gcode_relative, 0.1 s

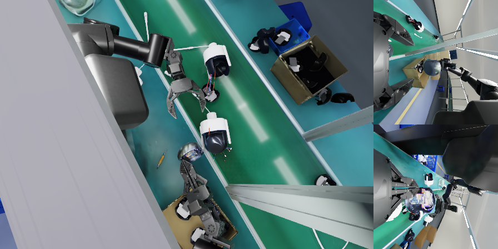R 190 -155 349, -17 94 -29, 94 24 24, 3. L 258 8 364, -1 -97 -24, -99 5 -15, 103. Camera 183 -213 1206, 6 23 -97, 97 -26 0

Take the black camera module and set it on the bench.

T1 G91 G1 X1.9 Y5.2 Z3.0 A1.1 B0.4 C-1.0 S0.0
T2 G91 G1 X-2.0 Y-1.8 Z3.8 A-1.1 B-0.2 C-0.1 S103.0
